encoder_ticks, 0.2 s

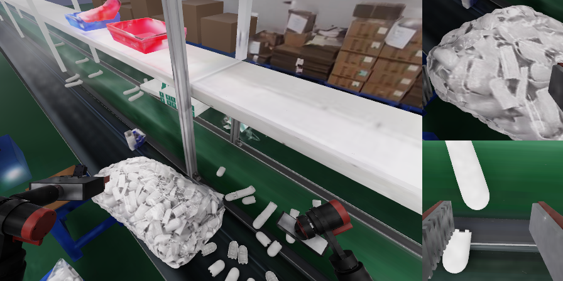R joints 113 -87 -113 -95 -12 104 60, 413 -297 114, 31 -30 -90, -68 -73 1, 47. L joints -90 -87 113 -141 15 93 -16, 512 382 311, 76 0 -65, -1 -100 -1, 70. Torso joints 661. Base. Camera 104 -2 828, 75 1 -66, 0 -100 -1
3334,1060,760,966,1912,3230,2735,47,1023,1055,3334,446,2223,3108,1870,70,661,0,0,2048

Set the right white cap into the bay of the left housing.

3314,1076,766,940,1920,3233,2732,47,1023,1055,3334,446,2223,3108,1870,70,661,0,0,2048
